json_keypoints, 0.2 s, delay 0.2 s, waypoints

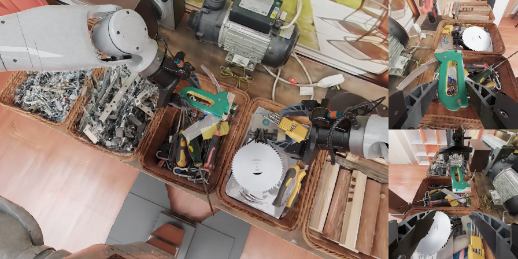R 424 -152 217, 1 74 -67, 100 0 0, 71. L 437 76 161, 9 -61 -79, -99 -11 -3, 51. Camera 185 -38 779, 26 12 -96, 41 -91 0
{"right": {"points": [422.8, -241.5, 297.4, 377.8, -152.1, 216.9, 469.3, -152.5, 217.3]}, "left": {"points": [426.9, 148.4, 256.1, 402.2, 71.9, 160.2, 472.6, 79.6, 162.1]}}

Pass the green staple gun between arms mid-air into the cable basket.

{"right": {"points": [421.3, -191.8, 296.5, 375.4, -102.6, 216.3, 467.3, -102.7, 216.2]}, "left": {"points": [421.9, 83.7, 267.2, 408.2, 0.0, 181.0, 438.8, 0.5, 181.0]}}
